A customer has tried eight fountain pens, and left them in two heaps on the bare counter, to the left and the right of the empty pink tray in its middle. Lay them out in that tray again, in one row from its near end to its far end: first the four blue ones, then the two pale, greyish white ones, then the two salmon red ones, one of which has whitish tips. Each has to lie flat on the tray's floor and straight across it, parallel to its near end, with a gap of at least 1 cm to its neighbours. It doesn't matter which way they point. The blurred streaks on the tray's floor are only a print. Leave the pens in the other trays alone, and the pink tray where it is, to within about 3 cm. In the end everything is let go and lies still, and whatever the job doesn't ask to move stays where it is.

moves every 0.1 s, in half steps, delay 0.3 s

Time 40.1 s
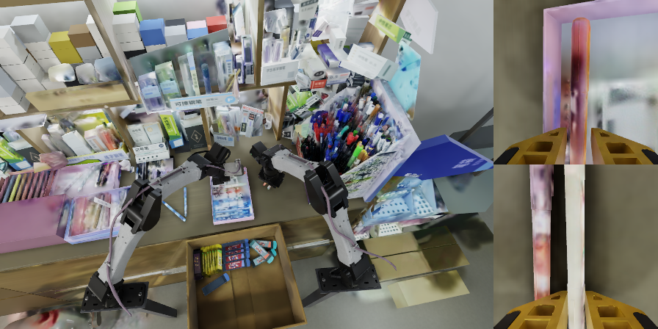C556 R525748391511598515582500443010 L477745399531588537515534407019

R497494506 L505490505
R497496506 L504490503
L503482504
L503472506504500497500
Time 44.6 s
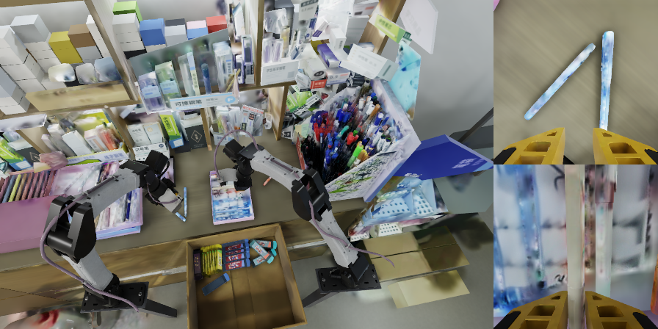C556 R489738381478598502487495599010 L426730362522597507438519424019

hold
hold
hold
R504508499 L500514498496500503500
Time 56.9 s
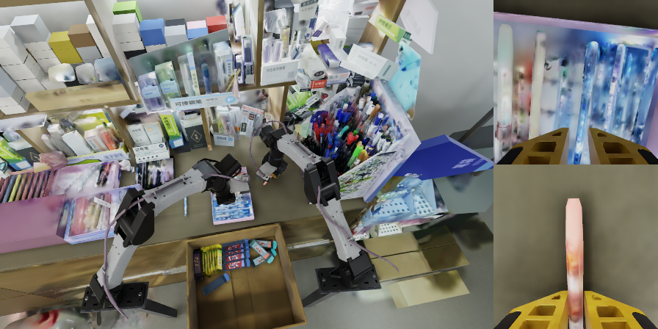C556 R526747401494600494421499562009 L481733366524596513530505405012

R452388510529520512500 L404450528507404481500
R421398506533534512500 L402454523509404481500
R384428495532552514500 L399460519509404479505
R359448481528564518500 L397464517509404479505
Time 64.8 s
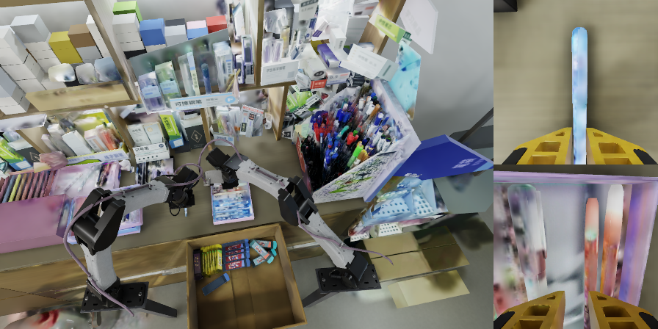C556 R477742392486593534487464592015 L434747368495596528599501515008

R509426505505498511500 L517406520522506485500
R525404507502498514500 L525382525529510482500
R558388506491494519513 L549386527524534487500
R590386508483492522513 L569398527519556492500
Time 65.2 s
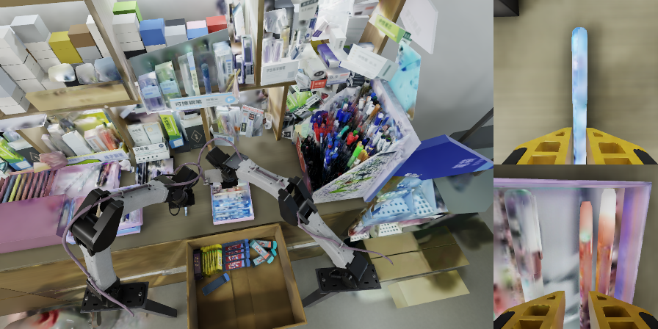C556 R477741392485593535487463592015 L434745368496595530599499515008

R621394500475488525520 L586424521512578500500
R631408483468484528514 L597444511505592505500
R627416456467480534519 L602468505503598510500
R617418441469478538514 L603494501500602514500
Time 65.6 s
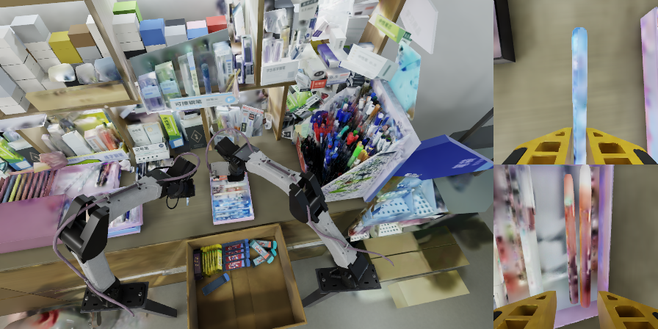C556 R486730394480593530489467594031 L440730374506591540600493502008

R598422430472480541520 L600508493500604514500
R584424426476480543514 L600508491501606510500
R564436428483482540519 L600510489503606508500
R552444430487484539513 L601514485503606506500
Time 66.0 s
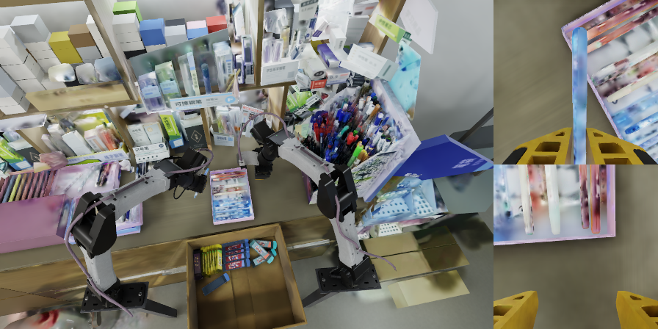C556 R509720391467594514490482598058 L454724377517592536591499459008

R536452440490488533519 L593522480503600504500
R529458447492490529514 L584526477504594503500
R520466456495492522507 L570528477502580500500
R515472464498492518500 L559530478500570498500
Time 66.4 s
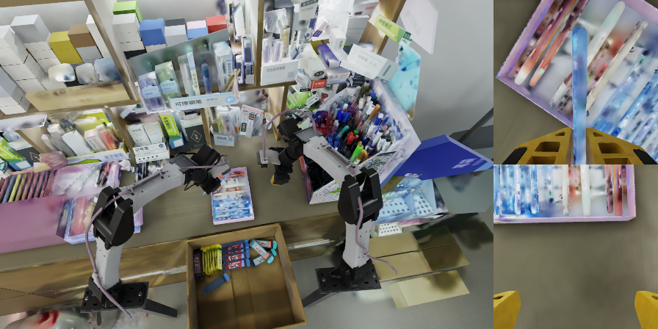C556 R521712383452588503489491599083 L468727377525593526562505421008

R508476471498494514500 L547532478498556498500
R507478475499496510500 L537534479496544497500
R507480479499496508500 L527526481494530497500
R507480479499496508500 L520518483495522495500
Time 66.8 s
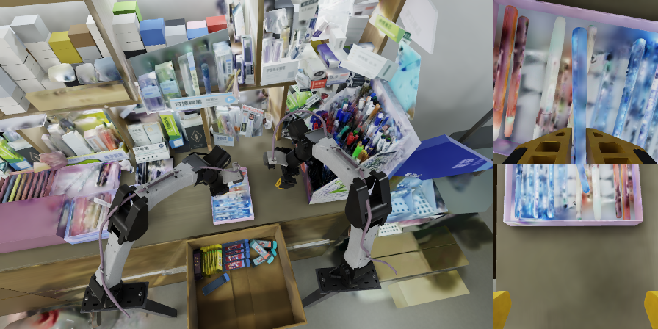C556 R524710380446584500487492599093 L477733375529594516530507405008

R507480481501498508500 L518506486495516493500
R506480483501498508500 L518500488497512494500
R506482487501498506500 L518500488497510494500
R501490492 L516502488495508493500
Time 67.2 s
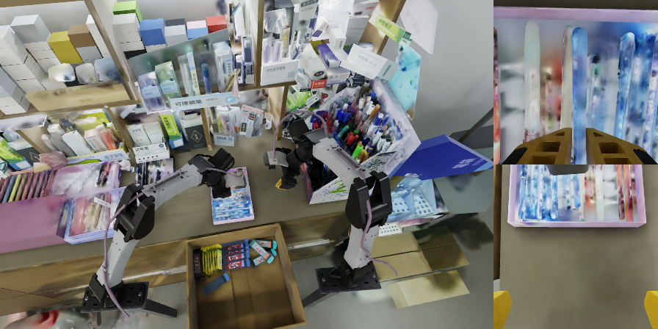C556 R524710379445583498486493599093 L479737374529595512518506402008

R501500494 L516502488495508493500
R501504496 L516502488495508493500
L513500490497508496500
L511498493499506496500
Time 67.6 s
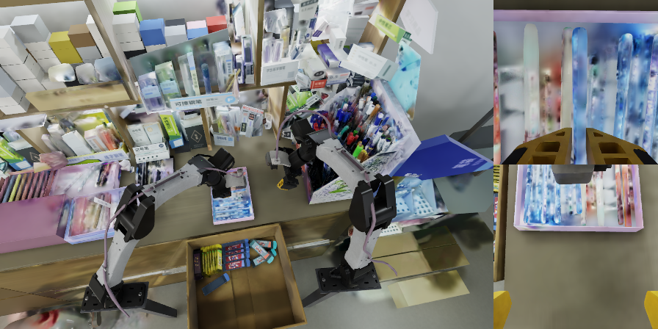C556 R525707377442582499486491599093 L480737374529595511517506402008

L504498497
hold
hold
hold
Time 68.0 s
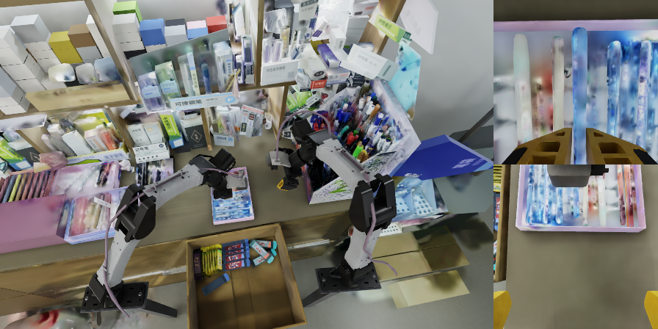C556 R525707377442582498486492599093 L481737372532594508514504401008

hold
L498506502
L496510499500498502500
L492522497495498505500
L491534495493498507500
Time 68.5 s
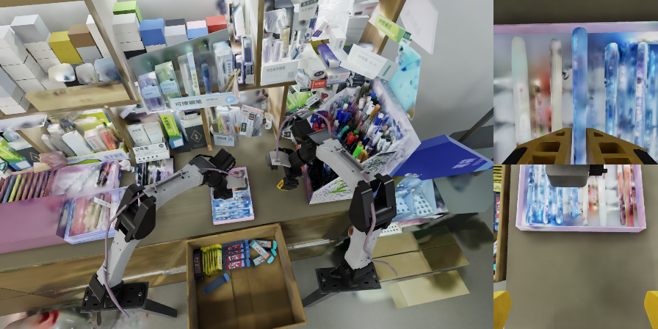C556 R525707377442582498486492599093 L482737372533594508513504401008

L489544492491498509500
L489546492491498509500
L491536495493500507500
L493526495495500505500
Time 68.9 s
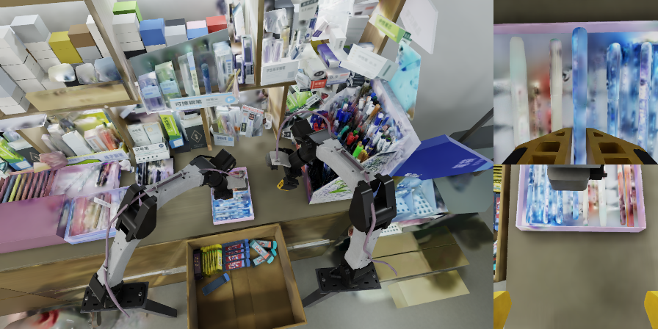C556 R525707377442582498486492599093 L482739372532594507513503401008

L494514497
L494508497
L494508497
L494508497
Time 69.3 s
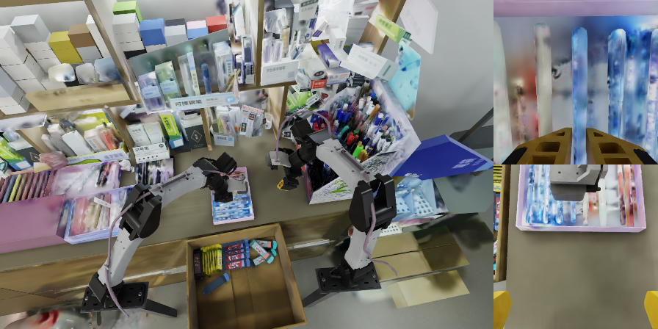C556 R525707377442582498486492599093 L481744372529596504513501401008

L494508497
L494508497
L494508497
L494506497
L496506497
L496506499
L498504500
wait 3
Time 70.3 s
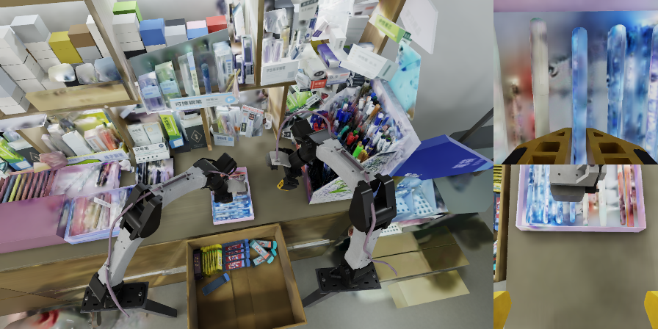C556 R525707377442582498486492599093 L481745371528596504513500401008

L500498502500498500505
L500498502500498500505
hold
hold
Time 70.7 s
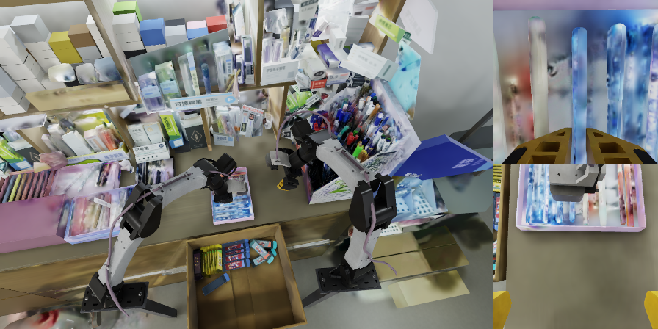C556 R525707377442582498486492599093 L481746371528596503513500401009

hold
hold
L502488502502500498500
L503478504504500497500
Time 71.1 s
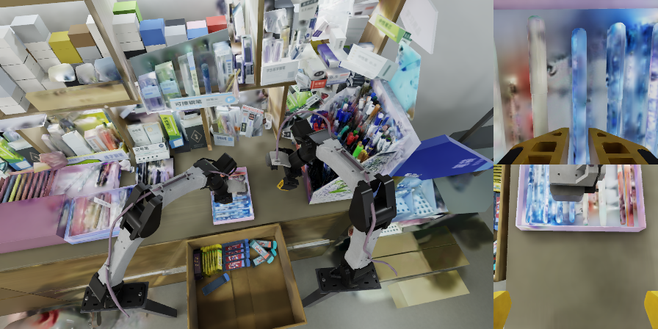C556 R525707377442582498486492599093 L480746371528596503513500401012

L505460507509500495500
L509440509511500491500
L502410512514500486500
L496382516517500480500
L473354508518500474521
L449350503514502470521
L430362499510502467530
L424378494508504467520
L434398481508506471530
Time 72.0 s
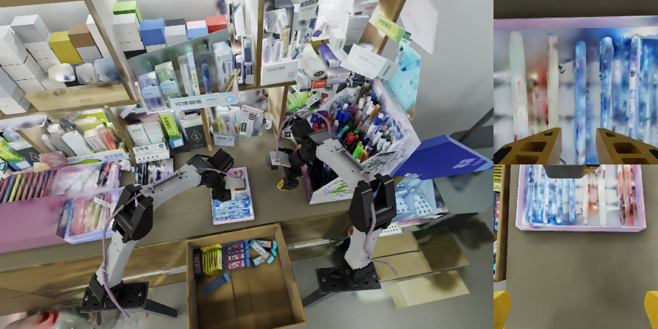C556 R525707377442582498486492599093 L479733371534594508513504401028

L449410475508508473521
L463426475509508477530
L469438478509506479521
L478450483506506483510
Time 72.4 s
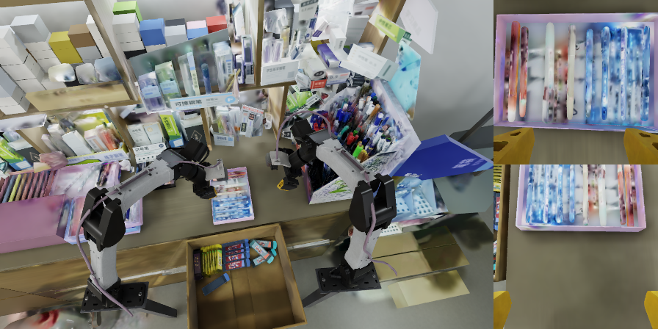C556 R525707377442582498486492599093 L467718371546588512516505401068

L483458488506504487500
L489466490506504489500
L491470491505504491500
L493470495505502493500
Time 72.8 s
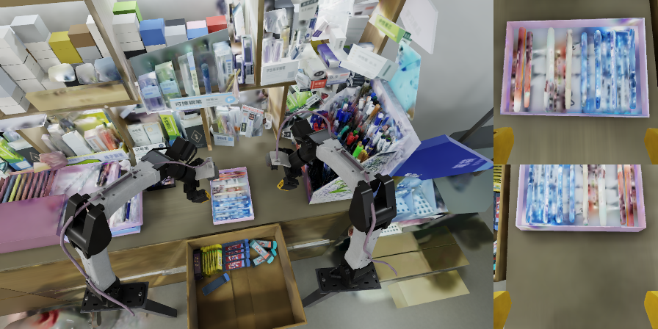C556 R525707377442582498486492599093 L462712369552584513515506401093

L493470495507502493500
L495470495507502493500
L493470495507502493500
L494474497505502493500
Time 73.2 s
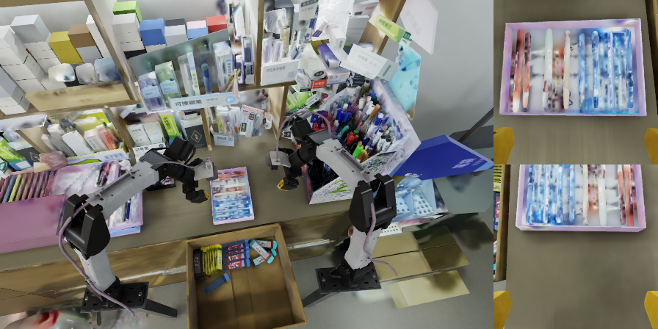C556 R525707377442582498486492599093 L462712368553584512514505401093

L496486499
hold
L500504498
hold
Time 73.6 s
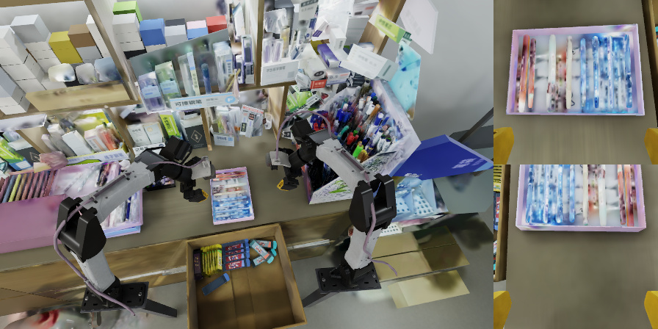C556 R525707377442582498486492599093 L461708368555582514513508401093

hold
hold
L508502513502500500486
L515502526502500500486
L528504548504498501478
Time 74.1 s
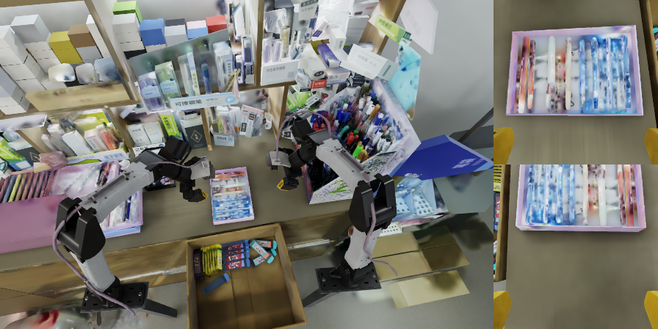C556 R525707377442582498486492599093 L461708368556582514513507401093

L539506572506498503484
L549524589503498504478
L553534600505498505485
L553562602505498507478
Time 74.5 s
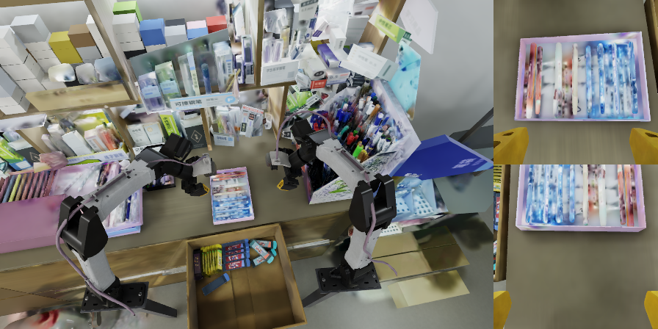C556 R525707377442582498486492599093 L464706372557580516513510401068

L551584600503498510484
L537604573496498514478
L523616552492498515485
L511604526490498515493
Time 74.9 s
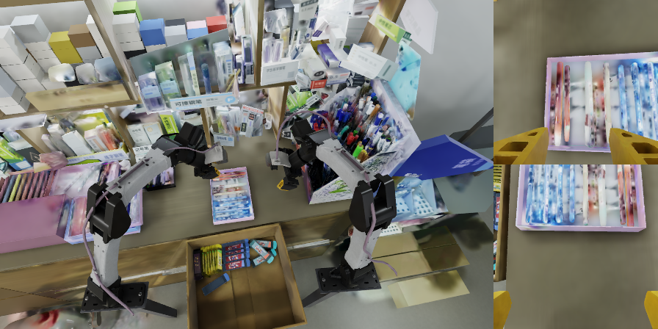C556 R525707377442582498486492599093 L473710387558579518513513402039

L506588517492498513500
L503564508494498511500
L503550506495498509500
L505534507497500508500
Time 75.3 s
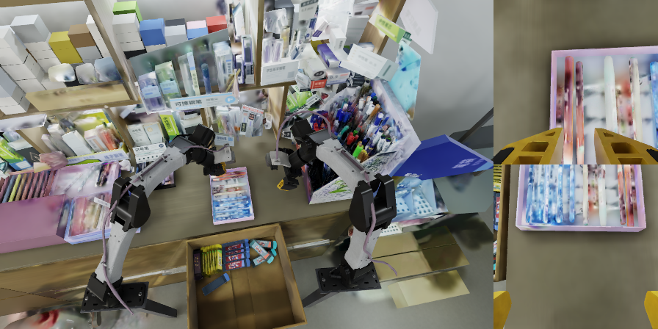C556 R525707377442582498486492599093 L476726394554583514513509401021

L505528507
L505526505
L503526504
L504528503
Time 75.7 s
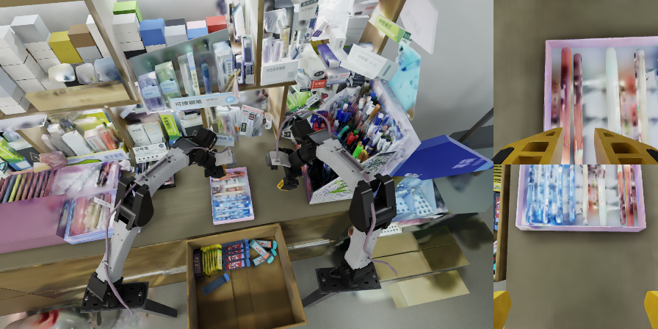C556 R525707377442582498486492599093 L476730395552585512513507401021

L504528503
L504524503
L502516500
L502504500
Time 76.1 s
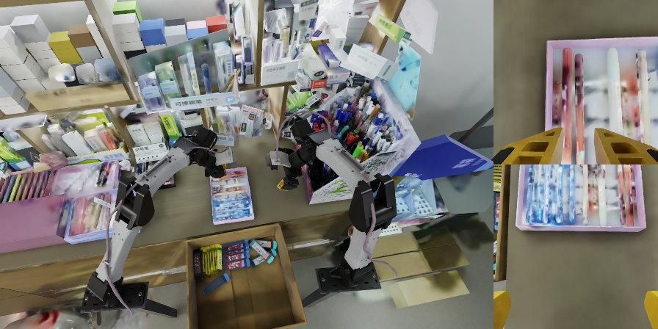C556 R525707377442582498486492599093 L476731395551585512513507401021

hold
hold
hold
hold
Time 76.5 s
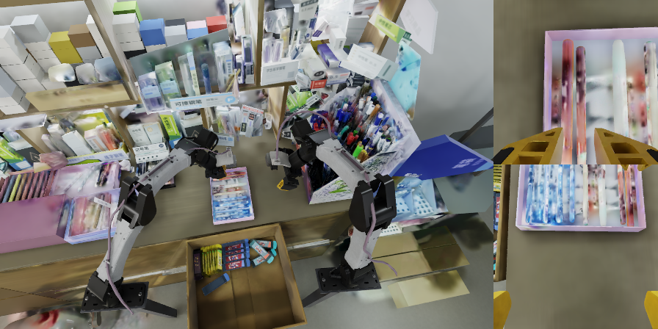C556 R525707377442582498486492599093 L475733396549586512513506401021

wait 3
L500506500
L500516498498500500500
L497532496494500503500
L493550489489500505500
L494562487487500506500
L494566487487500506500
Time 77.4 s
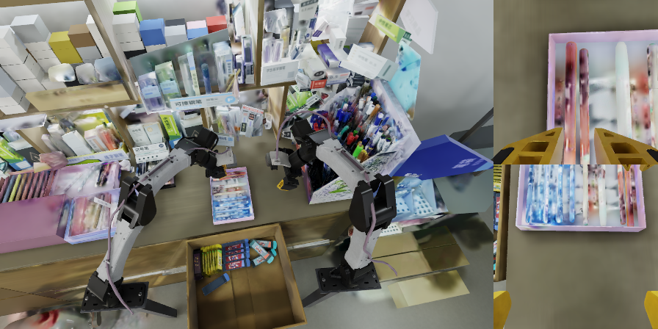C556 R525707377442582498486492599093 L476733396550586513514507401021

L494558487489500507500
L493548489489500505500
L495536489492500503500
L495528491494500503500
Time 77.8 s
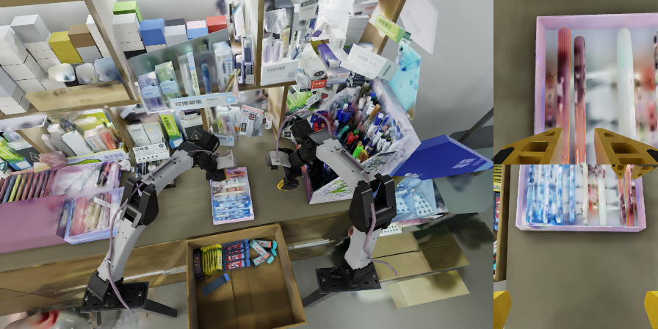C556 R525707377442582498486492599093 L475740396548587510513504401021

L495520491
L497518492
L497518492
L497518494
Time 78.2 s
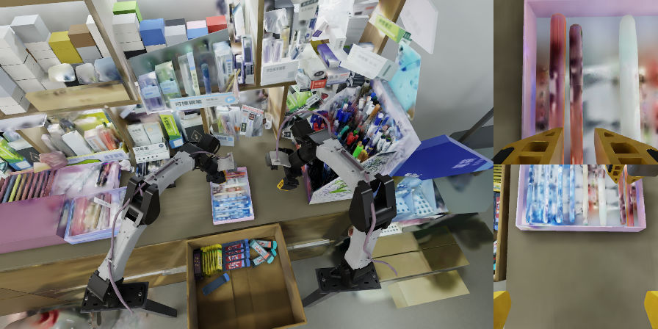C556 R525707377442582498486492599093 L475743395546588508513502401021

L497518494
L497518494
L497514494
L497514494
L497514494
L497514494
L497514494
L497512494
L497512494
L497512496
L497512496
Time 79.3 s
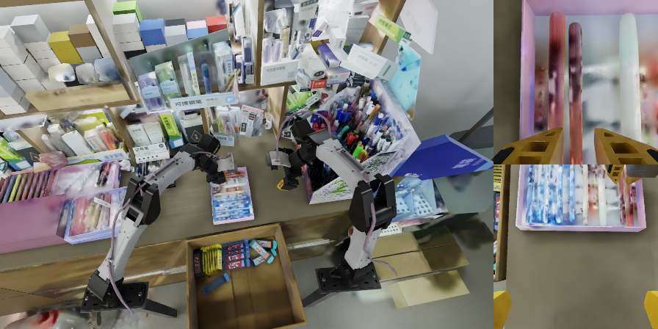C556 R525707377442582498486492599093 L475744395546588507513501401021

L496512497
L496512497
L494512497
L494510497
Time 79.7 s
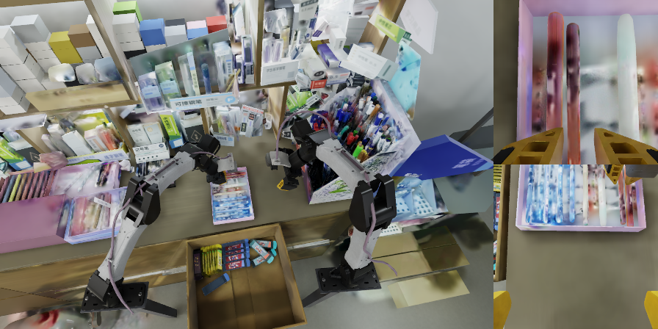C556 R525707377442582498486492599093 L475744394547588507513501401020

L494510499
L494510503
L494508503
L494508503
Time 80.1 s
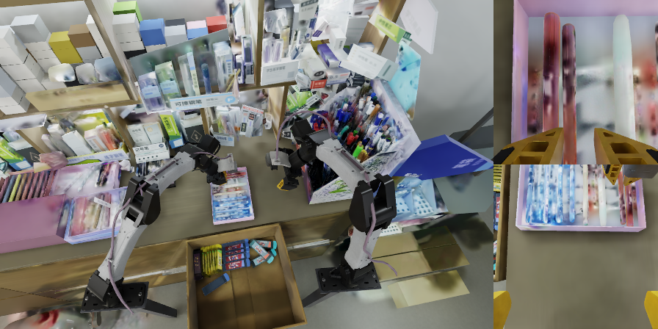C556 R525707377442582498486492599093 L475744394548588505513499401020

L493502505
L495498505
L497496504
L499496506
L499496506
L499496506
L497498504504498503493
L497502504502498502493
L496504499500498502494
L497506496
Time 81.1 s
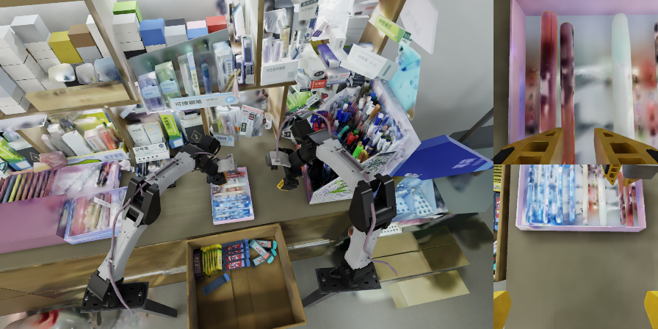C556 R525707377442582498486492599093 L475745394547588505513499401019

L497506494
L497506490
L498506488498500502495
L496506485498500502495
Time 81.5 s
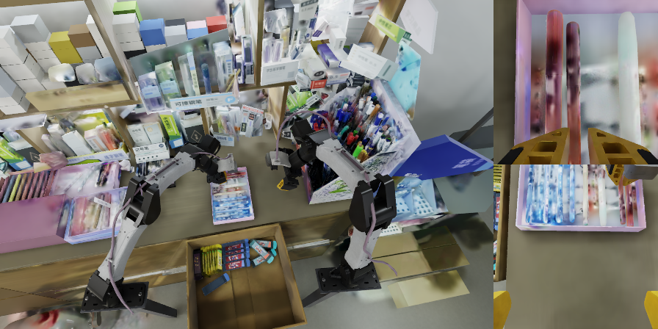C556 R525707377442582498486492599093 L475745395547588507513501401012

L496506481
L499506480494500501500
L499506480494500503500
L499506480494500503500
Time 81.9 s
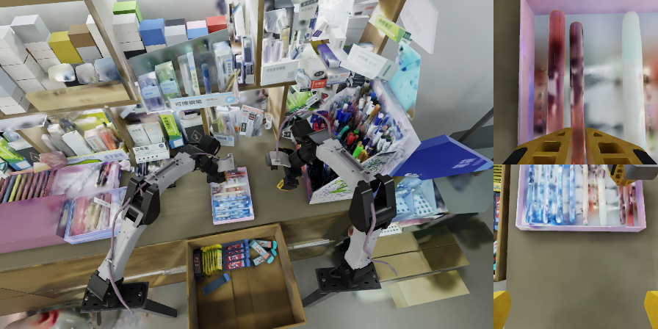C556 R525707377442582498486492599093 L475745395547588509513503401008

L498504482
L498504482
L498504482
L498504482
L498504482
L498504482
L498504482
L498504482
L498504482494500501500
L498504482
L498504482494500501500
L498504482494500503500
L498504482494500503500
L498504482
L500504482
L498504482
L498504482
L500504482
L500498482496500501500
L500492484
L500486484498500500500
L502480484
L502476484
L502474484
L502474484
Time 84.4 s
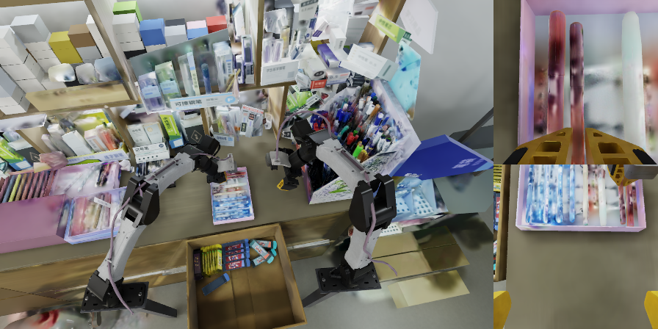C556 R525707377442582498486492599093 L475745395547588509513503401007

L504474486
L504474486
L504474486
L504474486
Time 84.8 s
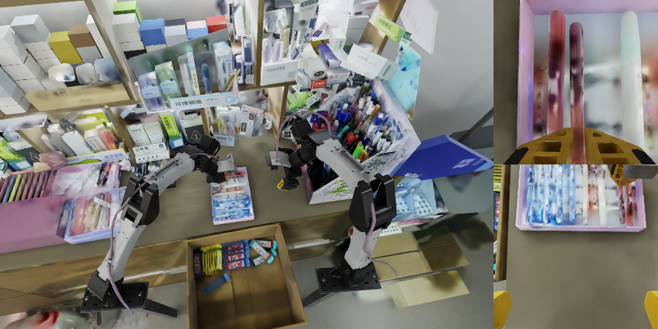C556 R525707377442582498486492599093 L475745395547588509513503401007

L504474486
L504474486
L504474486
L508474483
L513474479
L513474478
L516474474
L516476470
L516476470
L516478470
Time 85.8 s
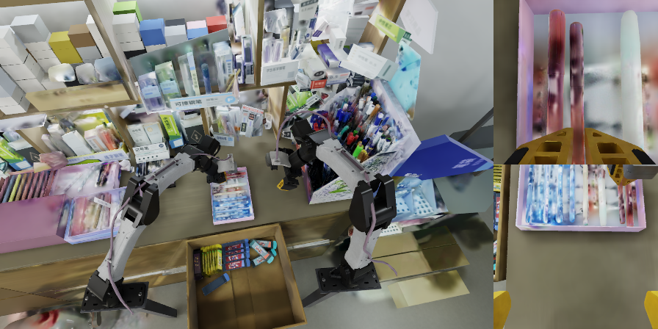C556 R525707377442582498486492599093 L475745395546588509514503401006

L516478468494502497500
L516478470494502497500
L518478470494504497500
L518476470494504497500
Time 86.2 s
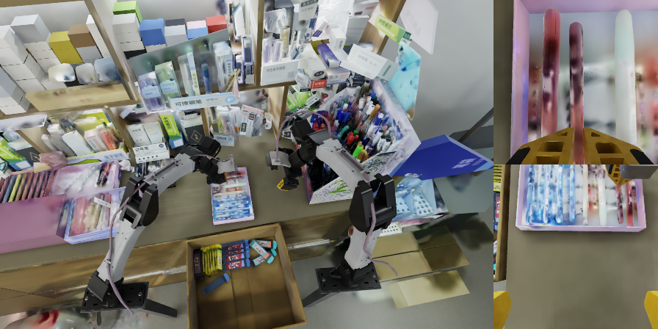C556 R525707377442582498486492599093 L475744394545589510514504401005

L518476470494504497500
L518476472497502496500
L518478474497502496500
L518478474495502495500
L518478474495502495500
L518478474495502495500
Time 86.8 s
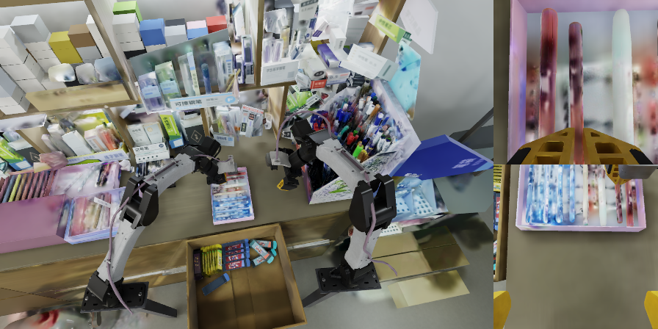C556 R525707377442582498486492599093 L475744393545589510514504401005

L518478474495502495500
L518478472495502495500
L518478470495504495500
L518478470494504497500
L518478468494504497500
L518478468495504495500
L518478468495504495500
L518478468495504495500
L518478470495502495500
L518478470495502495500
L520478472495502495500
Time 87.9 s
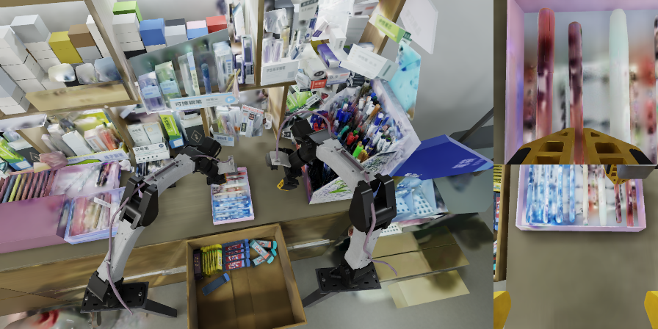C556 R525707377442582498486492599093 L475744393545589510514504401004

L520478472495502495500
L520478472495504495500
L520478472495504495500
L520478472495504495500
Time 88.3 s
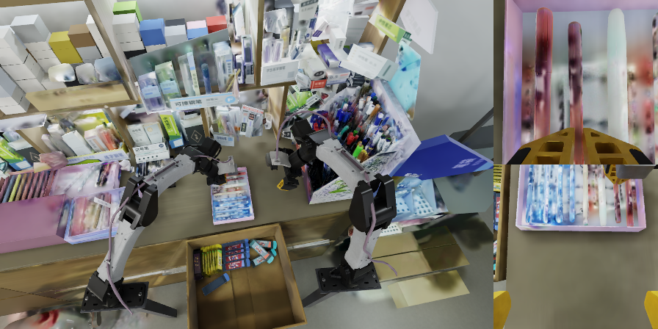C556 R525707377442582498486492599093 L475744392544589510514504401004

L513474479497502496500
L506472487500502498500
L505466493503500496500
L503460496
L504454499504500497500
L506446501507500495500
L508438503509500493500
L509428505511500491500
L509412507513500490500
L509396507516500488500
L508374503518500486500
L508350501522502483500
L500338486521502481521
L490338470517502480521
L478344453513502479527
L472350438511504479518
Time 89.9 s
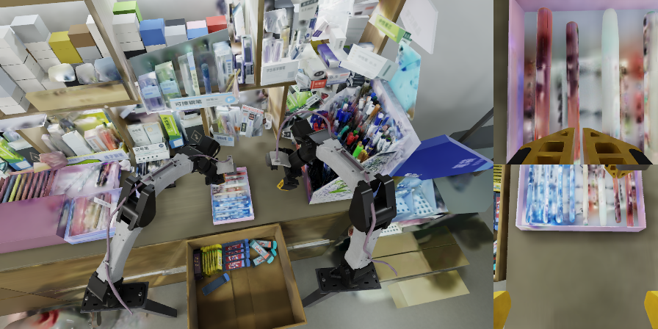C556 R525707377442582498486492599093 L473740391544589511514505401009

L473356432511504477526
L474358434511504475518
L479370443511504475525
L480380451511504475518
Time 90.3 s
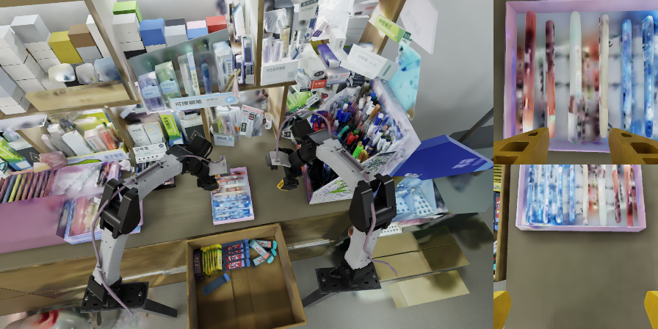C556 R525707377442582498486492599093 L468729381544589510514504401046

L485396462513502478526
L488404470513502478518
L494412481513502479508
L497416490513502479500
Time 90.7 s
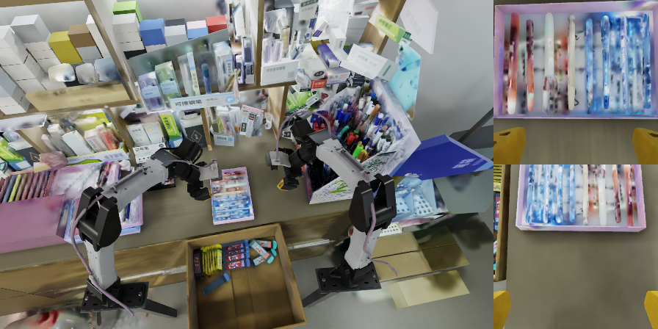C556 R525707377442582498486492599093 L463720371547588509513504401080

L501422496513502479500
L502424498513502481500
L506424501513502481500
L506422501513502481500
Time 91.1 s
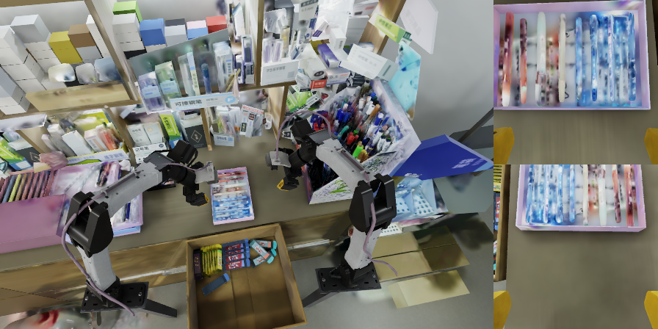C556 R525707377442582498486492599093 L461717367549587509513503401093

L506422501513502481500
L506422501513502481500
L506430501512502483500
L506446503510502487500
L504470503507500493500
